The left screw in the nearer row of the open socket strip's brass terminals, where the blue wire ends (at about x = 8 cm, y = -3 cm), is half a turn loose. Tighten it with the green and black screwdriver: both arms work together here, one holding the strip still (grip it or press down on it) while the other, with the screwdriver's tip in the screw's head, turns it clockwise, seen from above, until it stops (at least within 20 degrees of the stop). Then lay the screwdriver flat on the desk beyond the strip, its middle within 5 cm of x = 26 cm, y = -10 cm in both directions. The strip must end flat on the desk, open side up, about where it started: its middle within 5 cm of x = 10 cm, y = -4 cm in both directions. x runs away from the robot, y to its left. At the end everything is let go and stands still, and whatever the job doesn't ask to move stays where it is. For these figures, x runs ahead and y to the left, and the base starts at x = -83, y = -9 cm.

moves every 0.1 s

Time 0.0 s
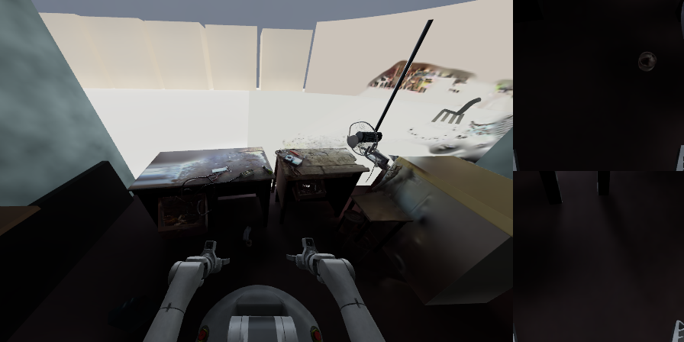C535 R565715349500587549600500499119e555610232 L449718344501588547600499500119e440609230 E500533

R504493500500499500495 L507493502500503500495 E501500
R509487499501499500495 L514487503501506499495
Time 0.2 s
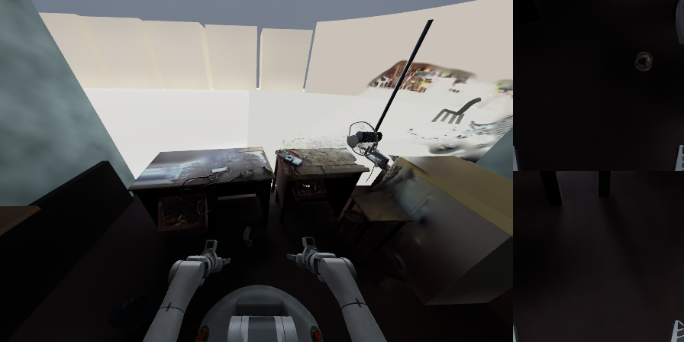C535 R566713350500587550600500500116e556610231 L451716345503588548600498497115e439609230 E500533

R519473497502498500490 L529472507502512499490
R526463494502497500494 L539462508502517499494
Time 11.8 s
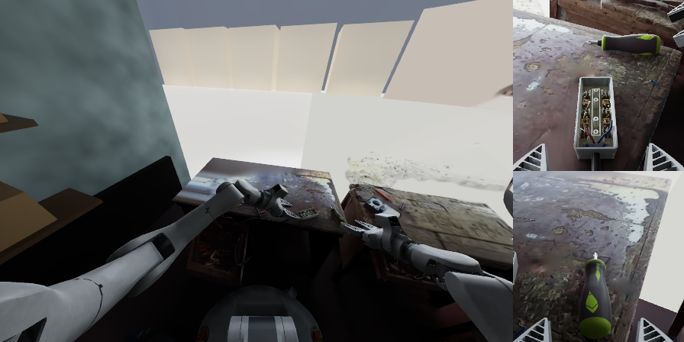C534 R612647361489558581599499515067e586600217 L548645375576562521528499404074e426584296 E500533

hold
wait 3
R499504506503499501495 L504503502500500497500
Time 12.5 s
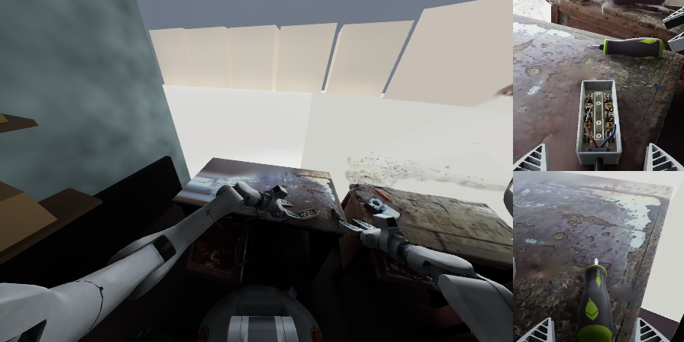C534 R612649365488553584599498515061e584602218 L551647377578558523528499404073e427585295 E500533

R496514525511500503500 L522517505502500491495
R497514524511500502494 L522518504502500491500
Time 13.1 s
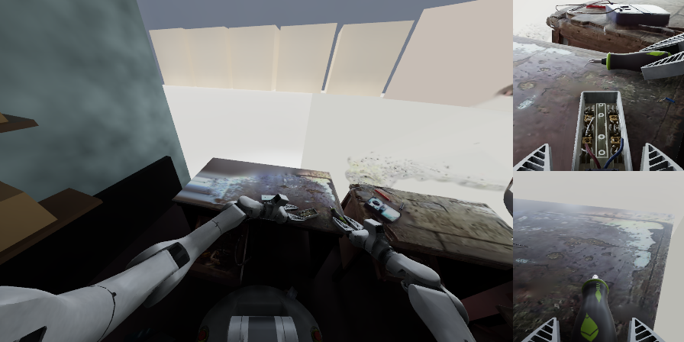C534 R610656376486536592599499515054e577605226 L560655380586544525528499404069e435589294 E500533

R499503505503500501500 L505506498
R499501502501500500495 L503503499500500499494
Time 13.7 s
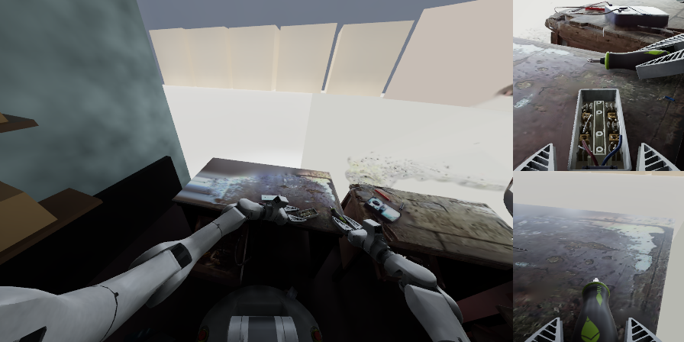C534 R610656377486534593599499515049e577606227 L560656380587542525528499404062e437589294 E500533

R500502499
hold
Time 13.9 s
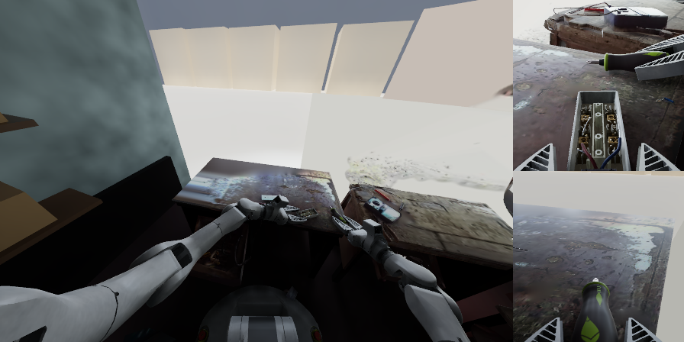C534 R610656377486534593599499515049e577606227 L561656380587542525528499404062e437589294 E500533

hold
hold
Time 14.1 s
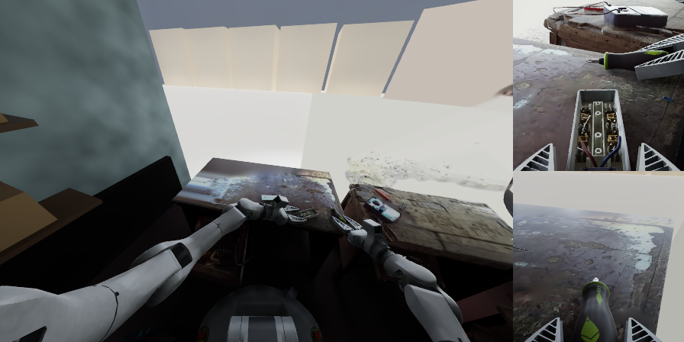C534 R610656377486534593599499515049e577606227 L560656380587542525528499404062e437589294 E500533

hold
hold
R500501500500500500460 L500500500500500500480
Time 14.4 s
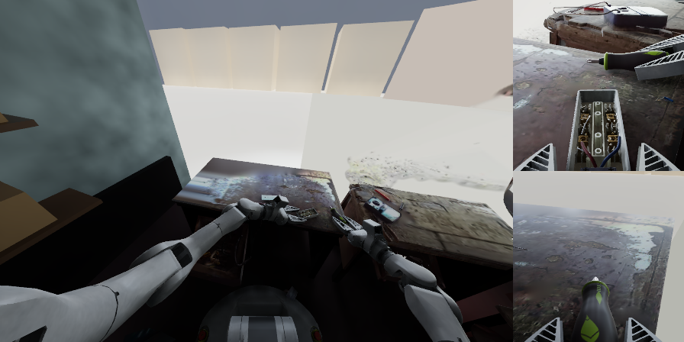C534 R610656377486535593599499515043e577606227 L560656380587542525528499404057e437589294 E500533

R500500500500500500460 L500500500500500500480
R500500500500500500464 L500500500500500500491
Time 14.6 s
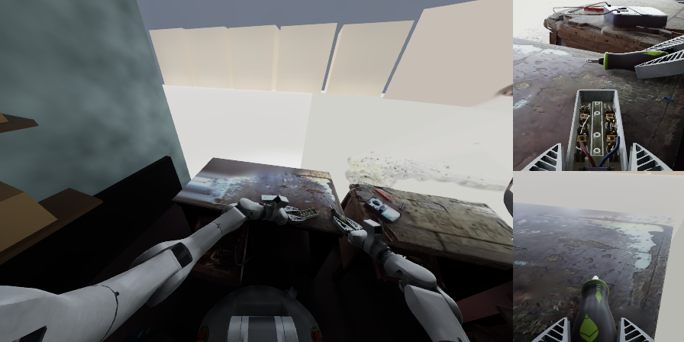C534 R610656377486535593599499515037e577606227 L561656380587542525528499404050e437589294 E500533

R500500500500500500464 L500500500500500500493
R500500500500500500464 L500500500500500500493
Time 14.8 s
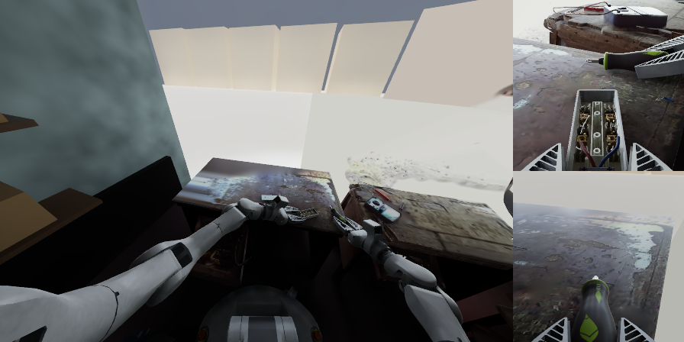C534 R610656377486535593599499515037e577606227 L561656380587542525528499404050e437589294 E500533

L500500500500500500493
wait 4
R502494504501498497490
R504488508501496494490
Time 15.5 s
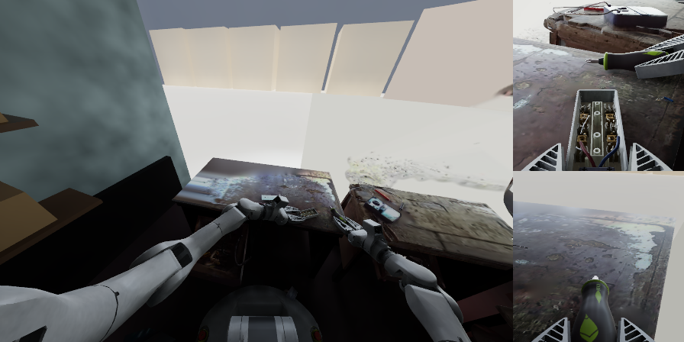C534 R610656377486535593599498516037e577606228 L561656380587542525528499404050e437589294 E500533

R510478513503489481490
R512471516505483470490
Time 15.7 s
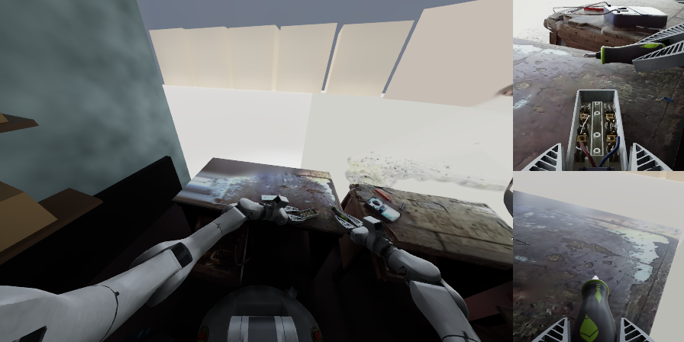C534 R612653379483536592595481525037e583604229 L561656380587542525528499404050e437589294 E500533

R512468517506479466490
R510470516506478465490
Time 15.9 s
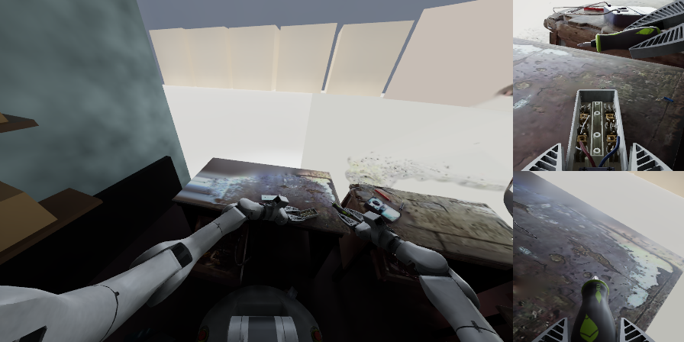C534 R614649381480537591587464534037e589603231 L561656380587542525528499404050e437589294 E500533

R509470515507476465490
R506471515507475466490
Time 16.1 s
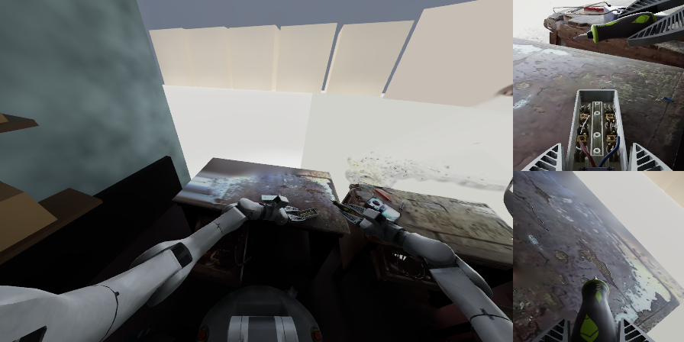C534 R615644383475539588569443545037e597599234 L561656380587542525528499404050e437589294 E500533

R504470515507475466490
R502470515507474467490 L500499500
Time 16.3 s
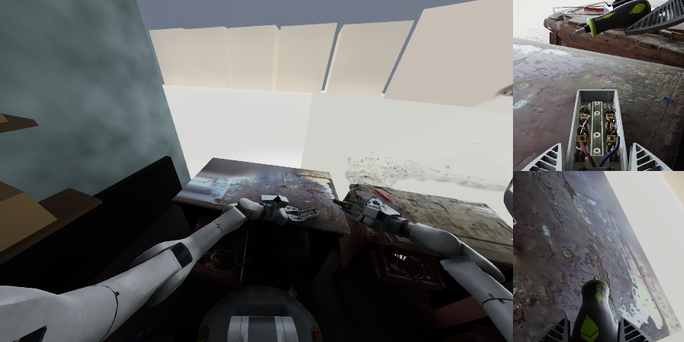C534 R616640386468544584538425554037e607594241 L561656380587542525528499404050e437589294 E500533

R500468515506473467490
R499466516505473467490
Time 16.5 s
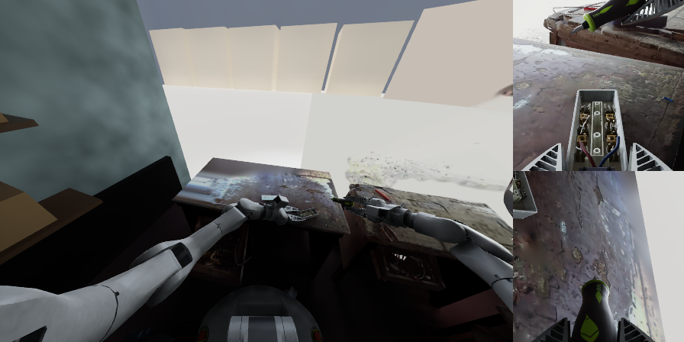C534 R615636388463550578510418556037e613588248 L561656380587542525528499404050e437589294 E500533

R495464517506472468490
R493464517506472469490 L500498500
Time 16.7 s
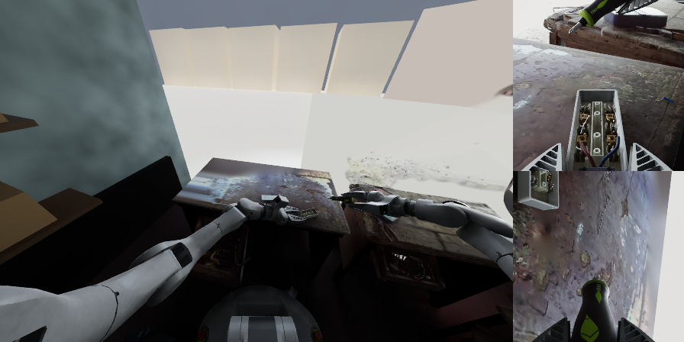C534 R613632390459557572480418553037e618581256 L561656380587542525528499404050e437589294 E500533

R491463517507471470490
R488463517507470471490
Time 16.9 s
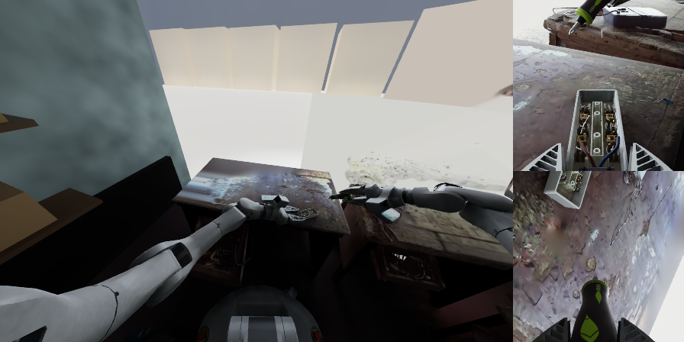C534 R611629391458564564452424544037e620575265 L561656380587542525527499404050e437589294 E500533

R485462516508470472490
R482460517509470473490 L500499500
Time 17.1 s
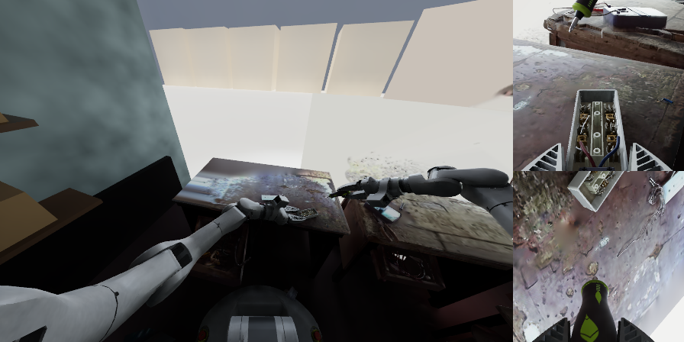C534 R608625393459570558430435528037e621569274 L561656379587542525527499404050e437589294 E500533

R475465513508468474490e503465535 L500498500
R472467512507468475490e503464530
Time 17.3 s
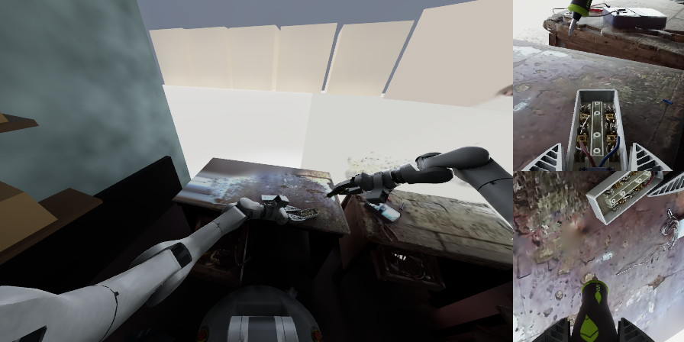C534 R603623393459576551415449508036e621564280 L561656379587542524527499404050e437589294 E500533

R474465511508468475490
R471467509508467476490
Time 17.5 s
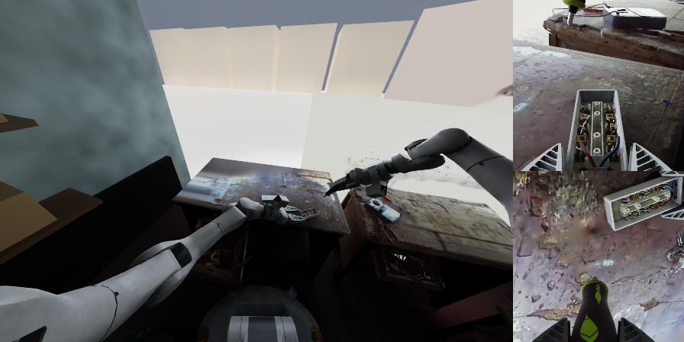C534 R598620394463581545407465486037e621558285 L561655379587542524527499404050e437589294 E500533

R466474504507466477490 L499499501
R466476502506466478490
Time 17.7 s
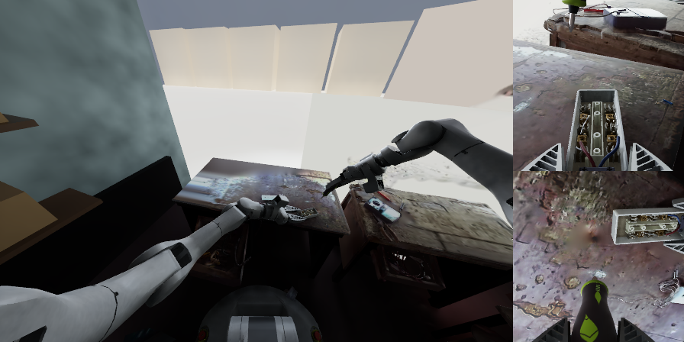C534 R592619393467586538409481463037e621554288 L561655380587542525528499404050e437589294 E500533

R466478501506465479490e502469513 L500499500
R464477501506465480490e501469512
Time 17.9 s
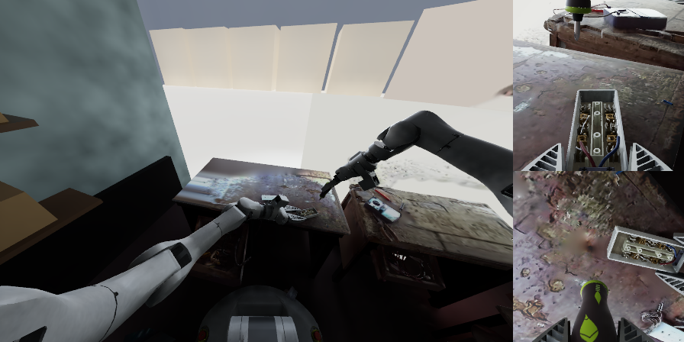C534 R586619390472591531420495441037e621549291 L561655379587542525527499404050e436589294 E500533

R466477500506464482490
R463482497505462483490
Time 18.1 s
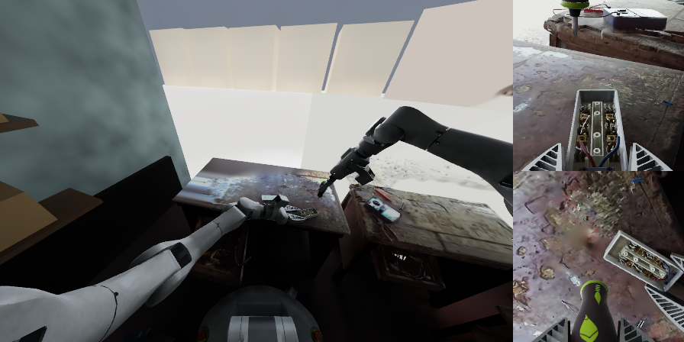C534 R582617389475593527432504427037e621545292 L561655379587542525527499404050e436589294 E500533

R463490491503461486490 L500499500
R462494488501460489490
